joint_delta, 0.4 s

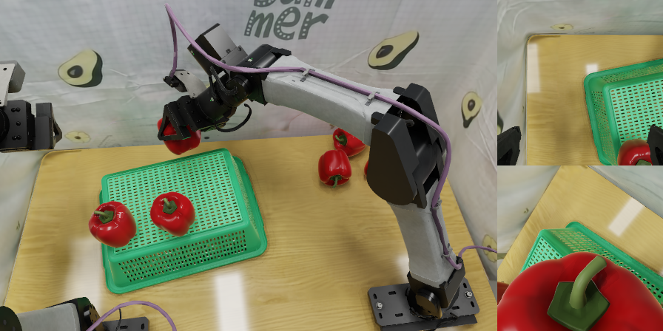R joints 43 124 111 -41 -31 18, 343 126 187, 3 72 -69, 58 -58 -58, 73. L joints 11 75 90 -79 7 12, 276 345 299, 45 -4 -89, -4 -100 2, 89. Camera -103 38 773, 51 -6 -86, -12 -99 0

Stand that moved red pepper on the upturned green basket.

R538561442873355331495 L500500500500500500501
